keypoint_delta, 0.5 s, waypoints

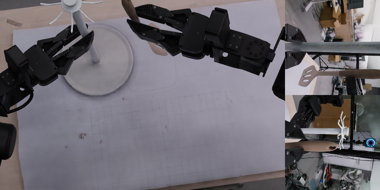R -12 746 314, -91 20 37, 37 -8 93, 20. L -129 852 317, 73 18 66, 66 2 -75, 19. Camera 1092, 0 98 20, 100 0 0

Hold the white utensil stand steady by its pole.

R493499499506496518492499481 L499499501489501512515502484
